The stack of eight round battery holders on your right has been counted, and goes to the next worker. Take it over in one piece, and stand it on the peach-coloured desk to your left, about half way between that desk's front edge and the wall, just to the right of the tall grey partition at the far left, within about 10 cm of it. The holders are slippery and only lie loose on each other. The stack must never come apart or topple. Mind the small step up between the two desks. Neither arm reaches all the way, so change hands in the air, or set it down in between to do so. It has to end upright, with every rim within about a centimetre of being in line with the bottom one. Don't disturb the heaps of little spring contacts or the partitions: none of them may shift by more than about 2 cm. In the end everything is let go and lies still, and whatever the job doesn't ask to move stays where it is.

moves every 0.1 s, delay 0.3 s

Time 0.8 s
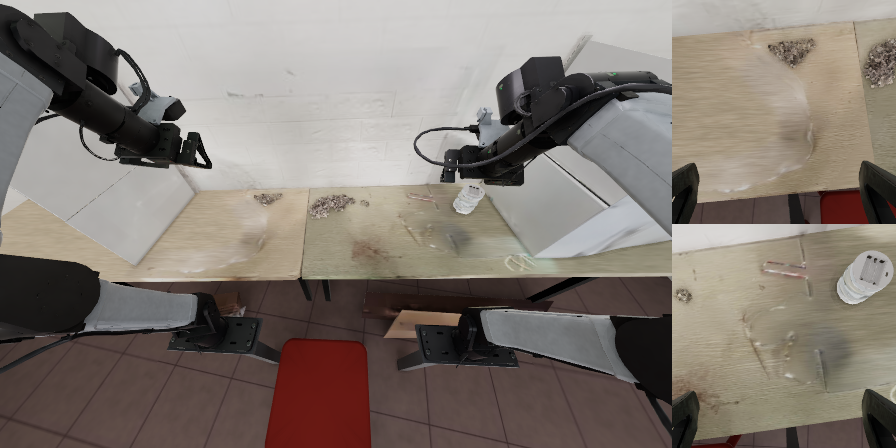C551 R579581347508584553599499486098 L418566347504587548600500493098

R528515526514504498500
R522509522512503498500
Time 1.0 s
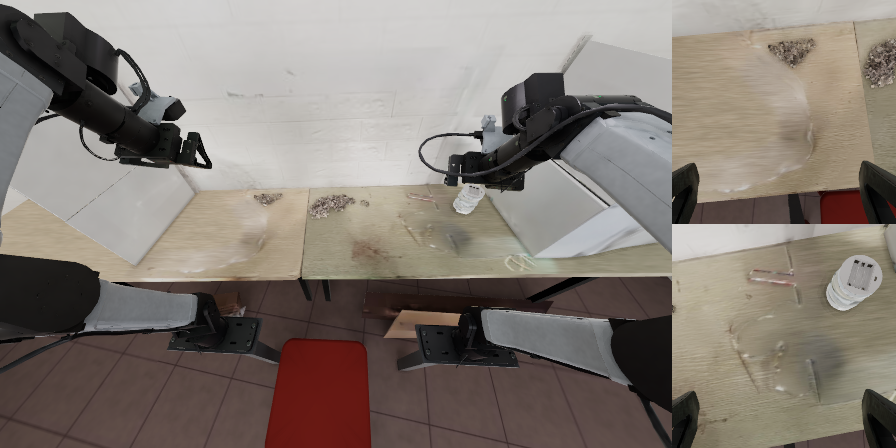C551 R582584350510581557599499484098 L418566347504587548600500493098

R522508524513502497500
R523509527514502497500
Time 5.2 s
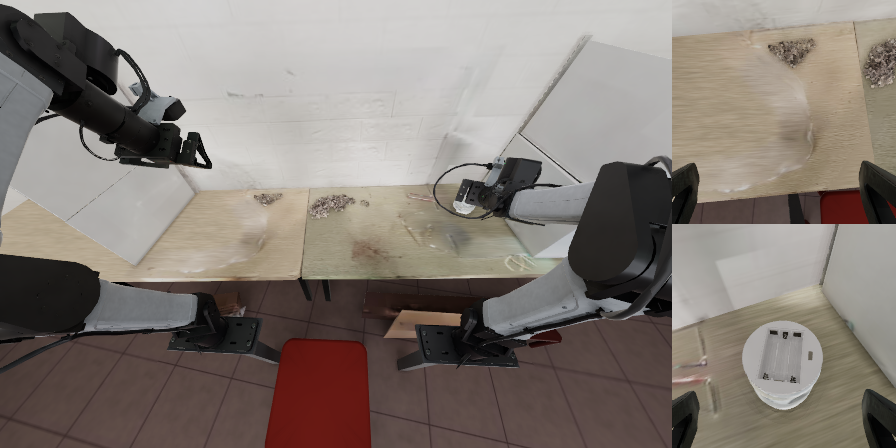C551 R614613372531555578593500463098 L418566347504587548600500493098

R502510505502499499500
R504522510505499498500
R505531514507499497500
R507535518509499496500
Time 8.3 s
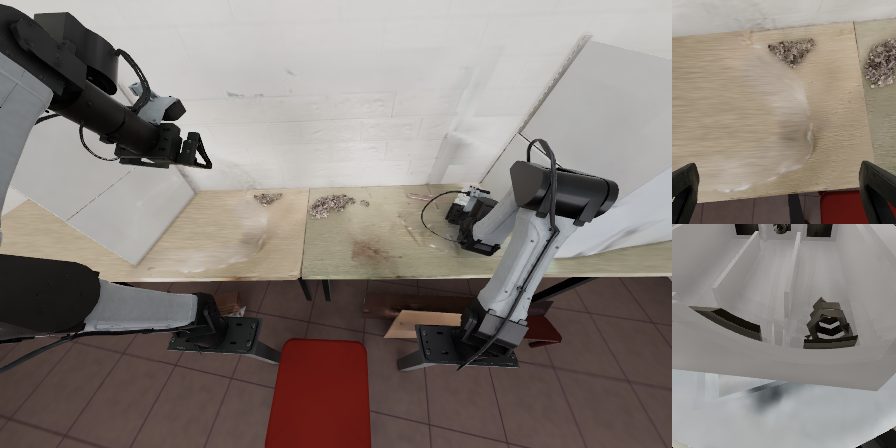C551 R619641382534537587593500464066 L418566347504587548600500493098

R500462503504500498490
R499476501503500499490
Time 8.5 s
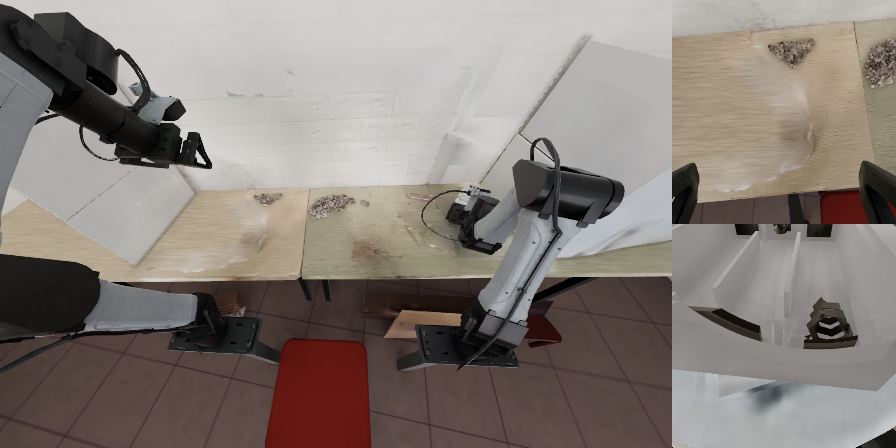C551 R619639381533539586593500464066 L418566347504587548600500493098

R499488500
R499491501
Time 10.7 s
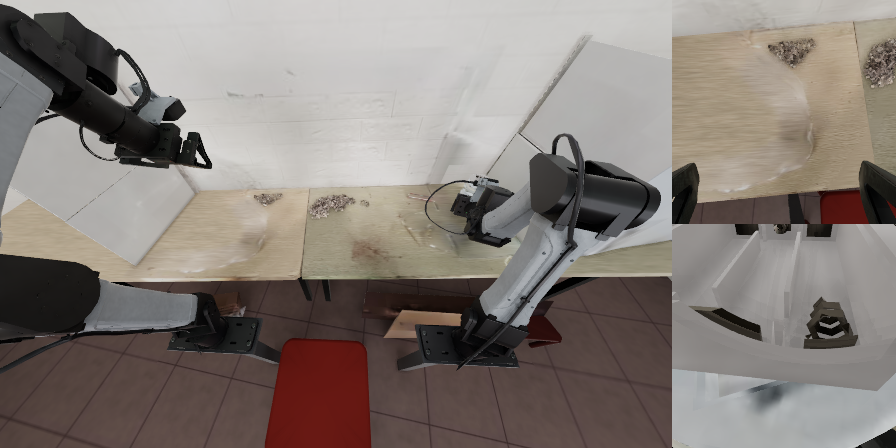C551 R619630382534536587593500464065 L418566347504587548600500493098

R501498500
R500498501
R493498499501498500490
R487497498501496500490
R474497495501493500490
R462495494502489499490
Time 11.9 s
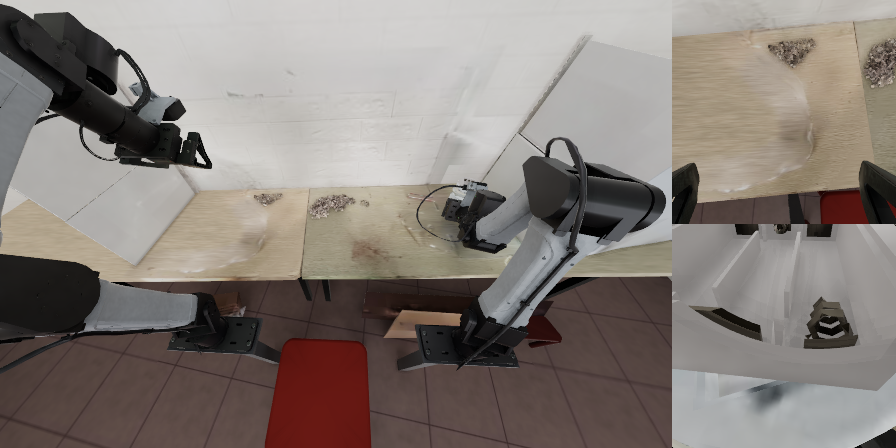C551 R606631377524538589597499474065 L418566347504587548600500493098

R462494496503488500490
R454496492502487500490
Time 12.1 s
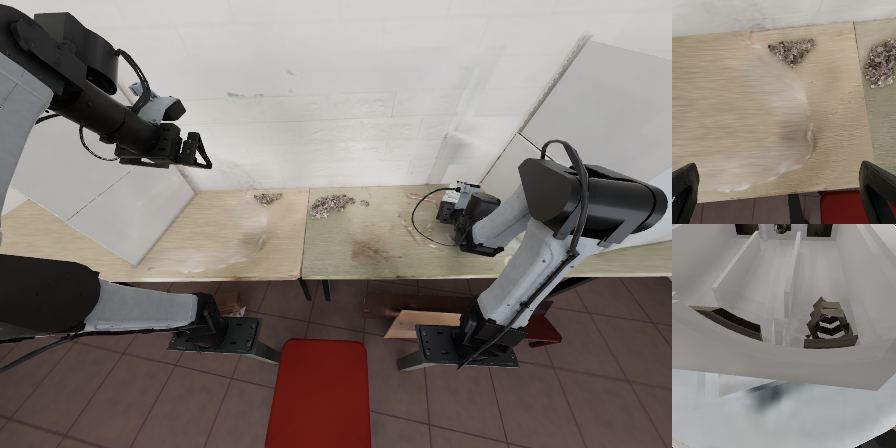C551 R598630376518538591598499481065 L418566347504587548600500493098

R463496495502489500490
R463496495502489500490
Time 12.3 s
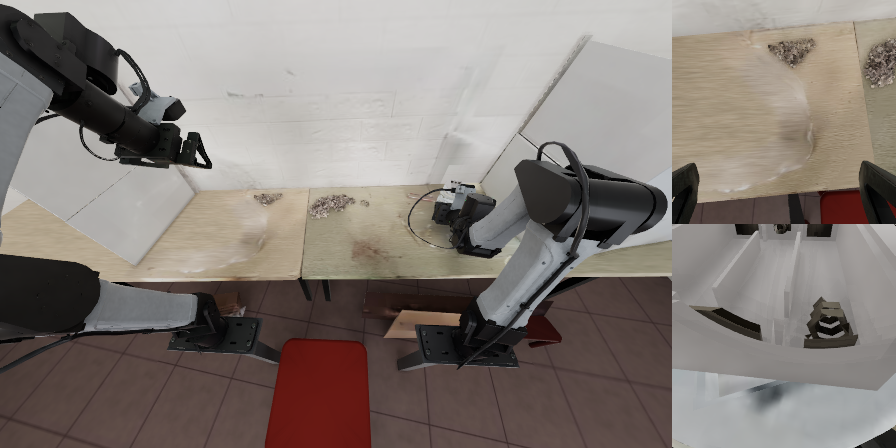C551 R594630375514538592599499485065 L418566347504587548600500493098

R462496494502489500490
R454496492502487500490
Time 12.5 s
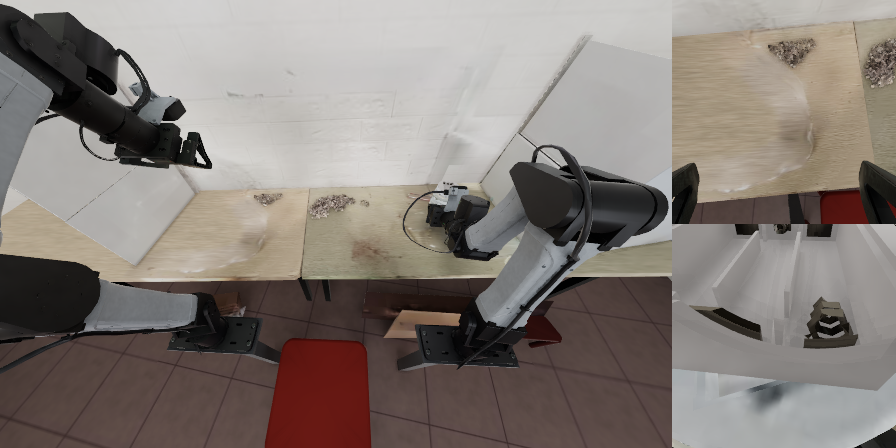C551 R587630373508538592600499492065 L418566347504587548600500493098

R464497494502490501490
R466497494502490501490
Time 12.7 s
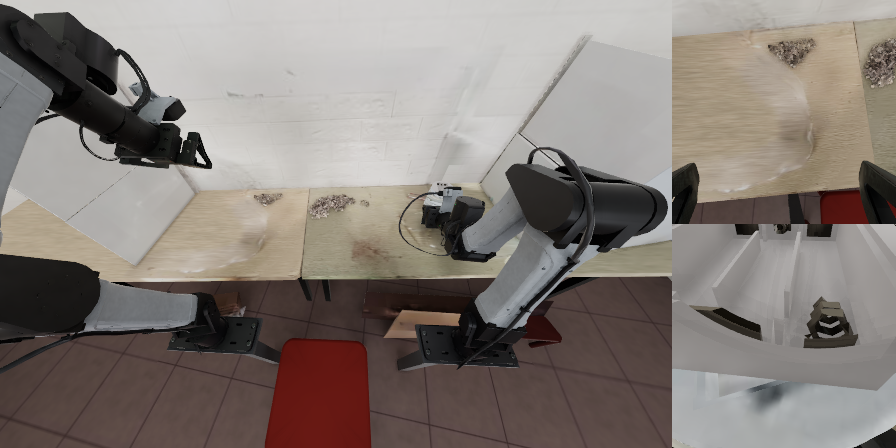C551 R582630372504538593600499496065 L418566347504587548600500493098

R464497493502490501490
R455497490502488501490
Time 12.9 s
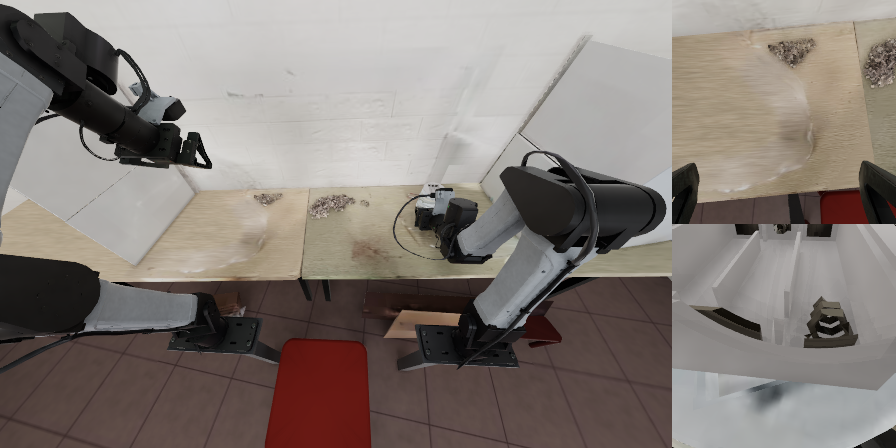C551 R574630371497538593600499504065 L418566347504587548600500493098

R464496493502490501490
R466496493502491501490
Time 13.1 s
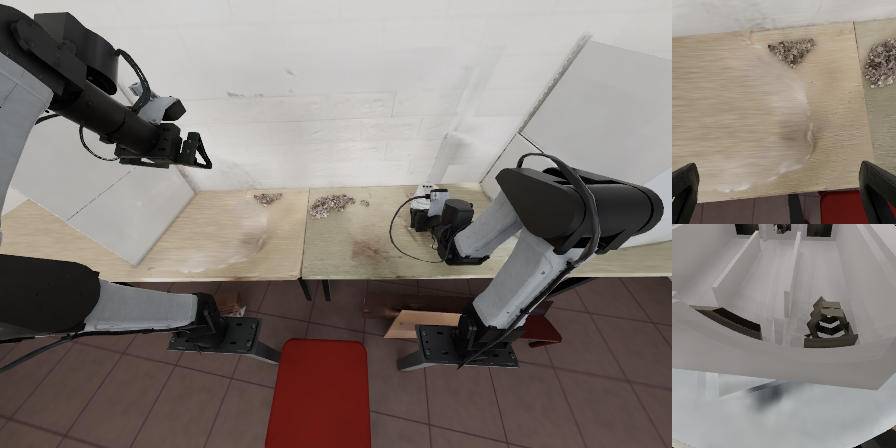C551 R570630370493538592600499508065 L418566347504587548600500493098

R465497492501491501490
R457498490501488501490
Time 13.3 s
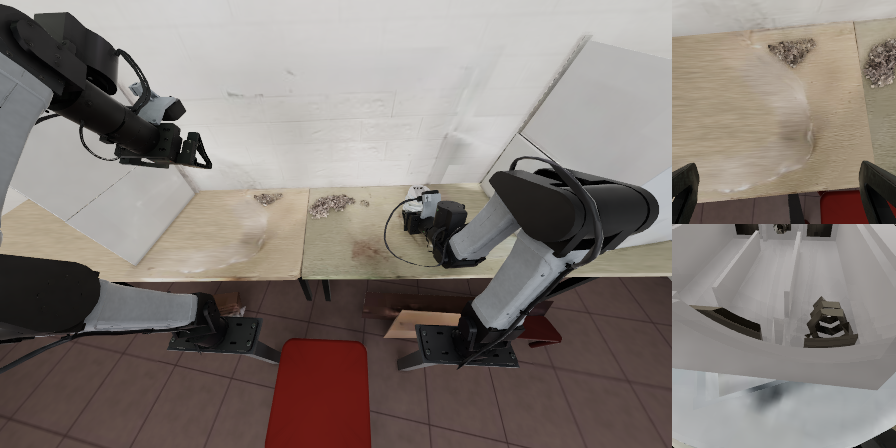C551 R562630368485538592599499516065 L418566347504587548600500493098

R466499492501491501490
R468500492500492501490
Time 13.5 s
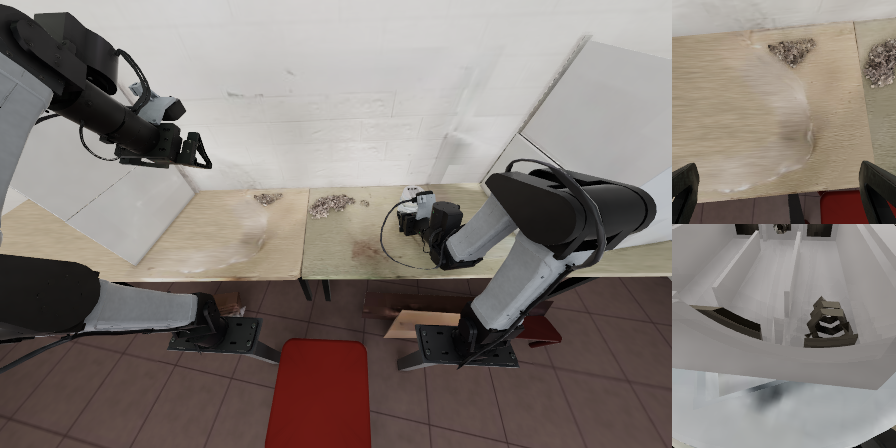C551 R558629367482537591598499520065 L418566347504587548600500493098

R465499491500491501490
R458500488500489501490
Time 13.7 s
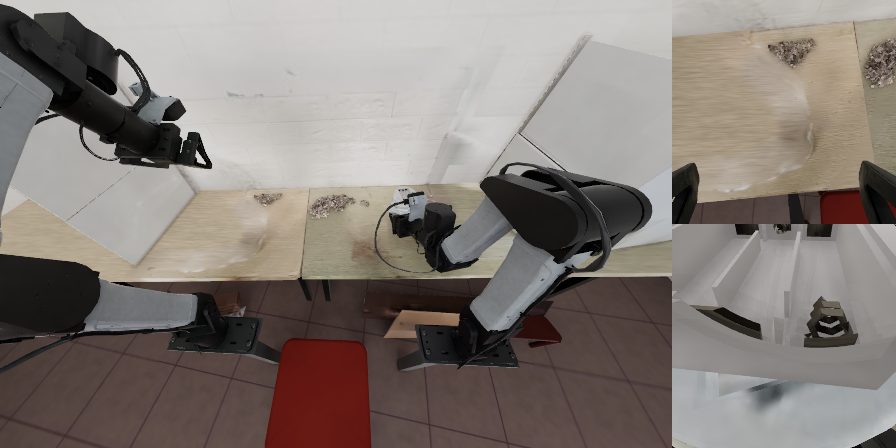C551 R550629365475537590596499527065 L418566347504587548600500493098

R467500491500492501490
R468500493500493501490
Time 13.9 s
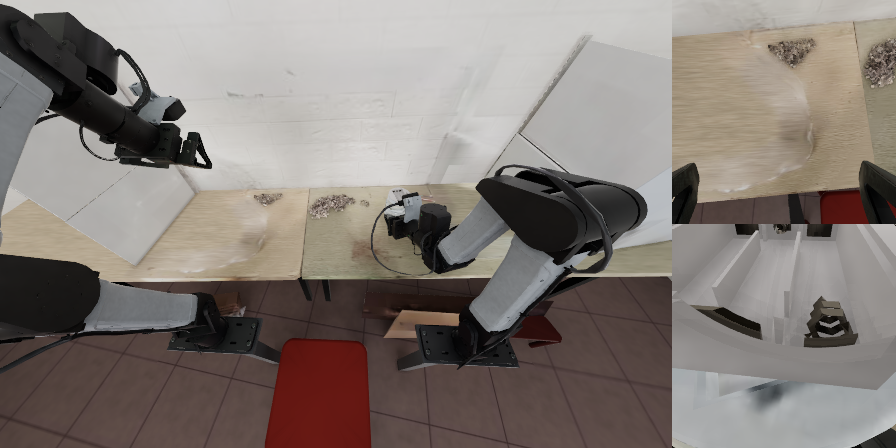C551 R546629364471537588595499532065 L418566347504587548600500493098

R466500493499493501490
R458500492499490501490
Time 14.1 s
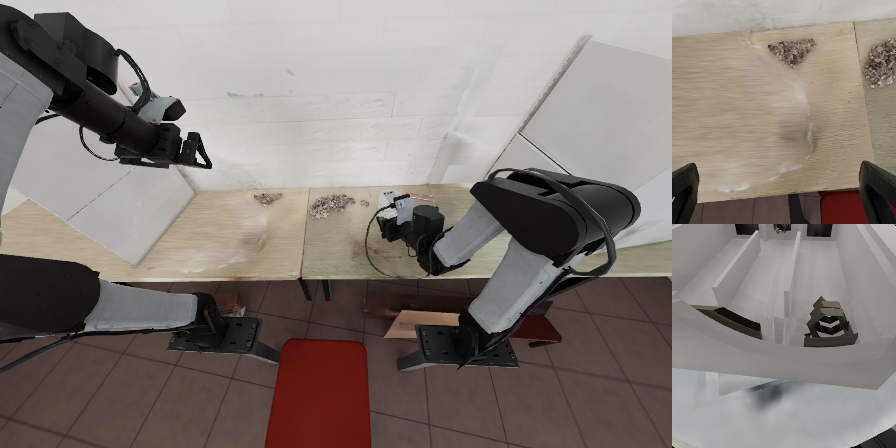C551 R539629362465537586592499539065 L418566347504587548600500493098

R466501495499492502490
R467504495499493502490
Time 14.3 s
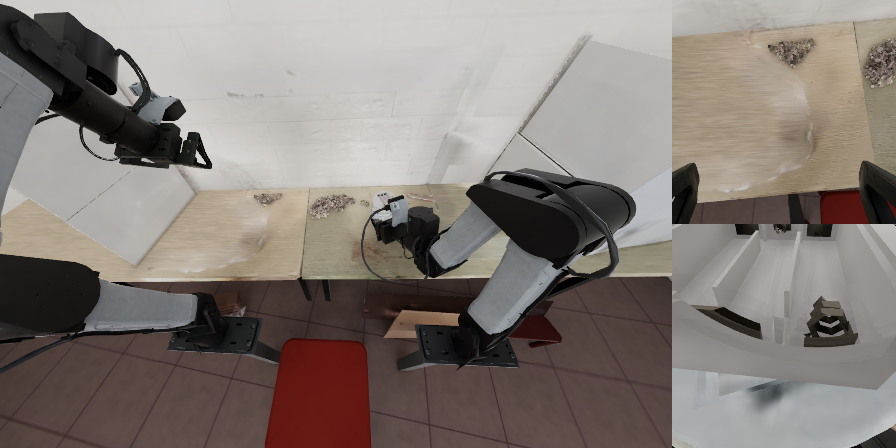C551 R534629360462537585591498542065 L418566347504587548600500493098

R465509493498492501490
R457512491497490501490
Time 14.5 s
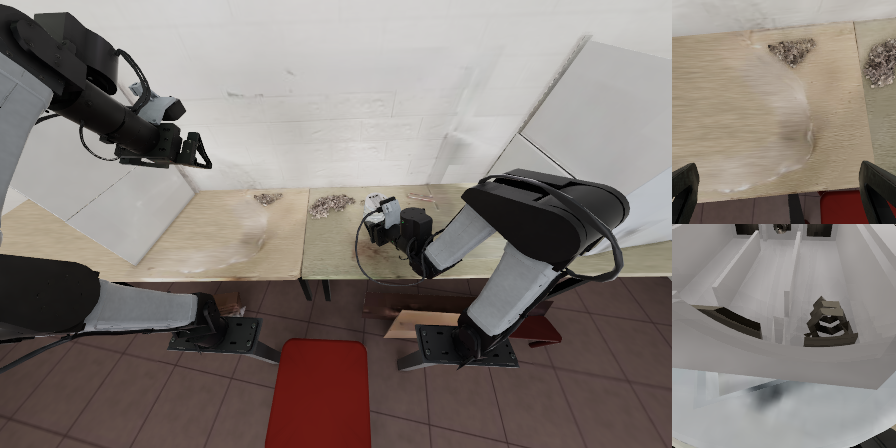C551 R527628358456536582588498548065 L418566347504587548600500493098

R458518492497490501490
R462525493497491500490
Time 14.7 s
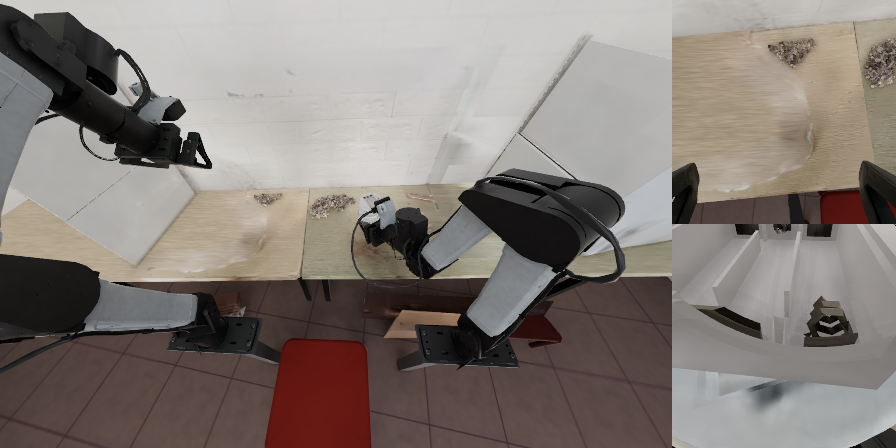C551 R523628357453536580586498551065 L418566347504587548600500493098

R474531495497494500490
R482531497498497501490
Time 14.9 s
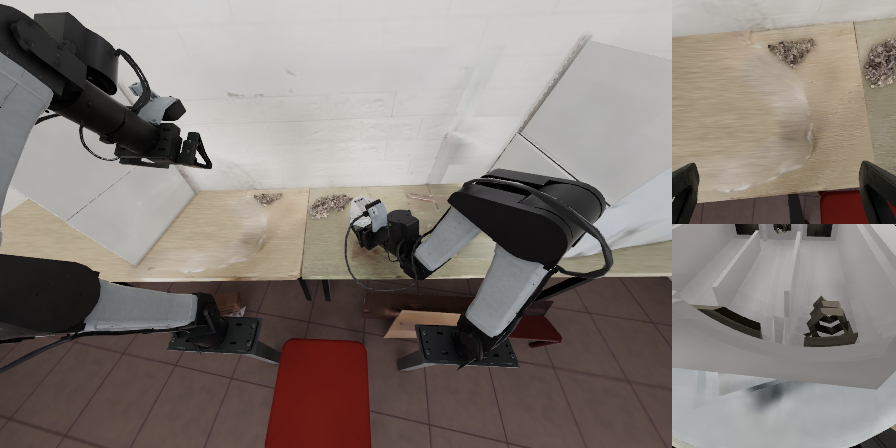C551 R516630355447536577582498557065 L418566347504587548600500493098

R489521501
R492513503501500503490
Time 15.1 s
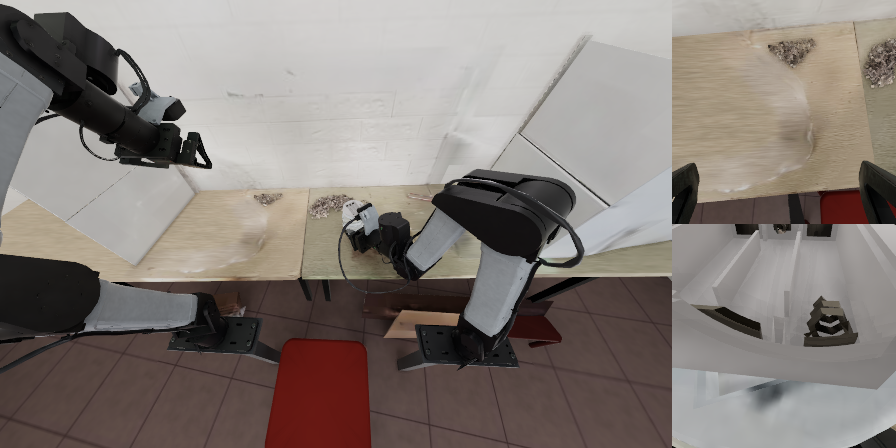C551 R511635354445540573579498561065 L418566347504587548600500493098

R493507504501500503490
R495510502
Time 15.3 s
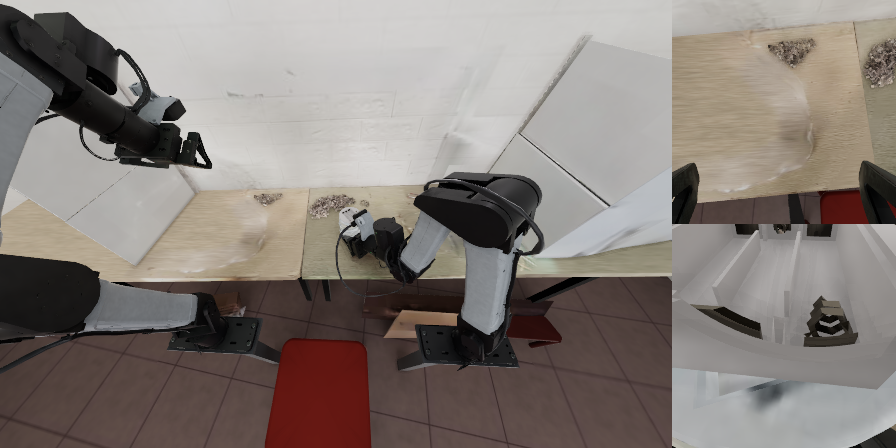C551 R511641353445542572579498561065 L418566347504587548600500493098

R496510501
R497510500
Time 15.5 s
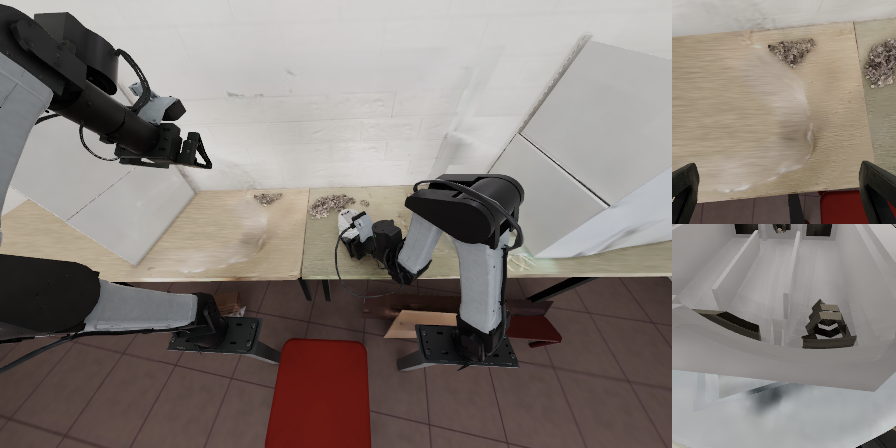C551 R510641354444540573579498561065 L418566347504587548600500493098

R497510500498500501514 L507503500501502500500
R497510500 L513505500502504500500
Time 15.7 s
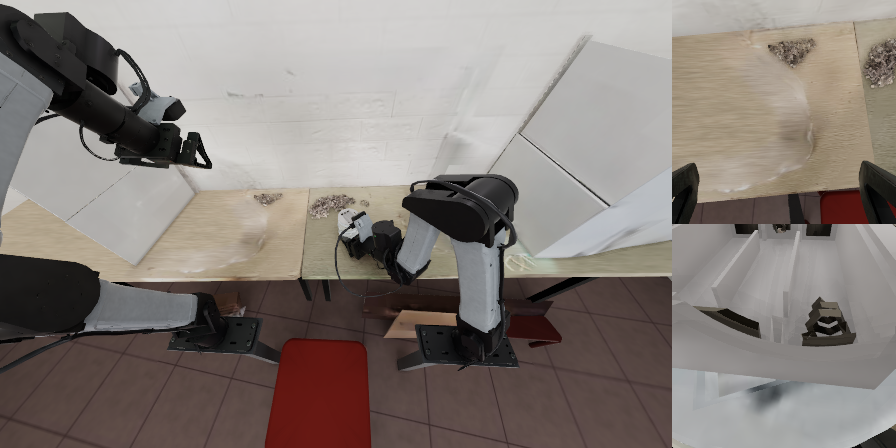C551 R510641354444538573579498561065 L418566347504587548600500493098

R497509500498500501515 L526510500505507500500
R498509498 L534511502508509500500
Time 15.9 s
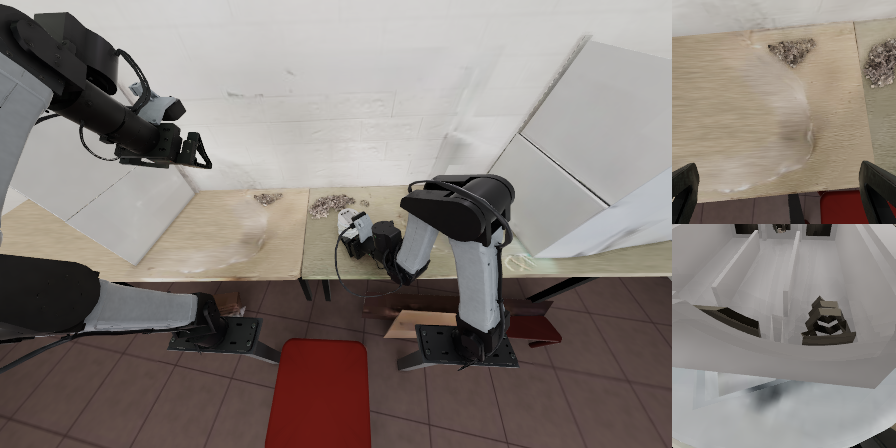C551 R510641354444538573579498561067 L418566347504588548600500492098

R498510498496500500500 L532509503509507499500
R499510497496500499517 L531508506511506499500
